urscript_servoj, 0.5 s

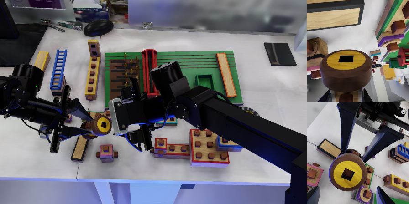R joints 38 111 84 -18 -39 -69, 325 94 130, 1 83 -56, 83 31 46, 60. L joints -2 94 60 -39 48 -94, 324 166 91, 14 -75 -65, 98 2 19, 31. Camera -10 8 700, 57 0 -82, 7 -100 5
servoj([0.6652, 1.9443, 1.4583, -0.3203, -0.6807, -1.2122]) # right
rq_move(81) # right
servoj([-0.0270, 1.6411, 1.0471, -0.6848, 0.8410, -1.6430]) # left
rq_move(165) # left

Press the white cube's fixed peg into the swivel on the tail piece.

servoj([0.4741, 1.6943, 1.0150, 0.4512, -1.0288, -1.1246]) # right
rq_move(107) # right
servoj([-0.1028, 1.5181, 0.9287, -0.3206, 0.9479, -1.6315]) # left
rq_move(255) # left
